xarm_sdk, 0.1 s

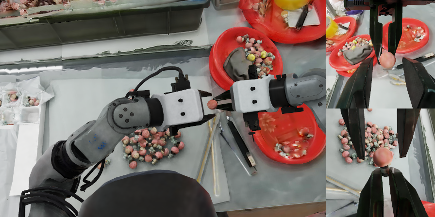R 249 -138 162, 19 75 -63, 97 -5 24, 7. L 241 -113 180, 8 -91 -40, -97 3 -25, 32. Camera 98 -4 675, 29 -5 -95, -17 -99 0
right.set_servo_cartesian([249.0, -137.9, 162.4, 159.6, -47.4, 102.4])
right.set_gripper_position(68)
left.set_servo_cartesian([240.6, -113.3, 180.1, -148.4, -62.1, -120.1])
left.set_gripper_position(335)

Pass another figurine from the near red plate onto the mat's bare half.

right.set_servo_cartesian([248.9, -137.9, 162.3, 159.6, -47.4, 102.3])
right.set_gripper_position(0)
left.set_servo_cartesian([240.9, -117.6, 178.4, -148.2, -62.0, -120.4])
left.set_gripper_position(341)
